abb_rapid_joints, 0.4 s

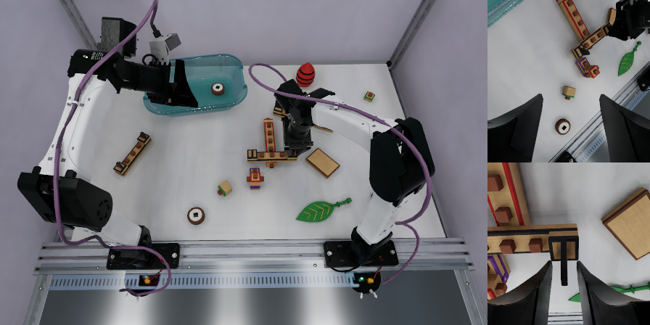R joints 30 102 76 -51 7 30, 298 -135 83, 24 0 -97, 0 -100 0, 25. L joints -8 88 98 -64 37 4, 324 162 297, 38 -66 -65, -51 -73 45, 63. Camera -165 17 872, 48 0 -88, -1 -100 -1
T_ROB_R: MoveAbsJ [30.0,102.3,75.8,-51.5,7.1,29.7], vmax, fine, tool0;
T_ROB_R: g_MoveTo 25.1;
T_ROB_L: MoveAbsJ [-7.8,88.3,97.8,-63.7,36.9,4.3], vmax, fine, tool0;
T_ROB_L: g_MoveTo 62.9;

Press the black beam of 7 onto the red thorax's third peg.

T_ROB_R: MoveAbsJ [28.4,100.2,87.2,-63.9,4.3,22.5], vmax, fine, tool0;
T_ROB_R: g_MoveTo 33.7;
